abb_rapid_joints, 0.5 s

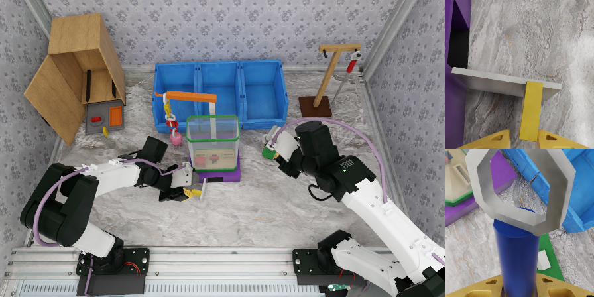R joints 29 55 49 -39 1 -30, 252 -164 208, 62 34 -71, 73 -58 36, 16. L joints -25 88 35 -18 41 60, 203 98 41, -4 -69 -72, -100 3 3, 14. Camera -153 -5 943, 49 0 -87, 0 -100 0
T_ROB_R: MoveAbsJ [29.2,54.9,49.4,-39.1,0.6,-30.0], vmax, fine, tool0;
T_ROB_R: g_MoveTo 15.9;
T_ROB_L: MoveAbsJ [-25.0,87.5,34.9,-18.4,40.8,60.0], vmax, fine, tool0;
T_ROB_L: g_MoveTo 13.6;

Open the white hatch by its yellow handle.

T_ROB_R: g_MoveTo 0.0;
T_ROB_L: MoveAbsJ [-24.0,88.2,36.4,-18.8,42.0,62.3], vmax, fine, tool0;
T_ROB_L: g_MoveTo 14.3;
